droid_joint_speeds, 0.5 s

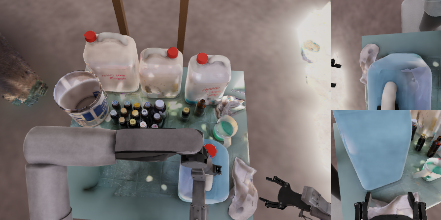R joints -89 62 74 -97 57 -12 80, 249 -387 243, 33 79 -52, 92 -39 0, 69. L joints -119 6 97 -94 -31 -7 -68, 273 -165 338, -3 -32 -95, 2 95 -32, 24. Camera 146 -30 1109, 41 3 -91, 8 -100 0

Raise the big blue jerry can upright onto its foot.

[0.00, 0.00, 0.00, 0.00, 0.00, 0.00, 0.00, 0.00, -0.11, -0.10, 0.04, 0.09, -0.11, -0.03, 0.08, 1.00]
